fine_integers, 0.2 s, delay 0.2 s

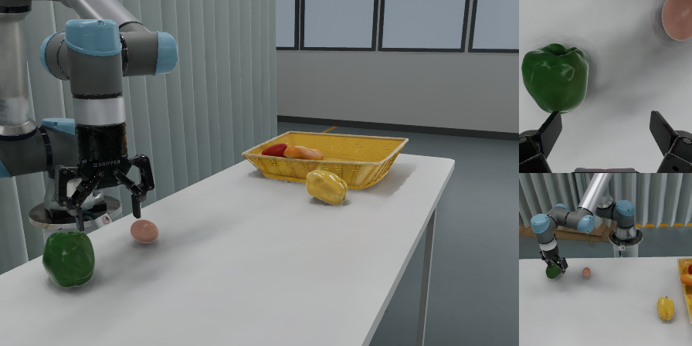R 584 -46 94, 0 0 -100, -7 100 0, 89. Camera 1364 -224 393, -83 49 -27, 51 86 0
58429,-4612,9443,1101,-31362,-22,8880

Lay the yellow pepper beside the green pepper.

60219,14805,10027,3536,-31209,-22,8880
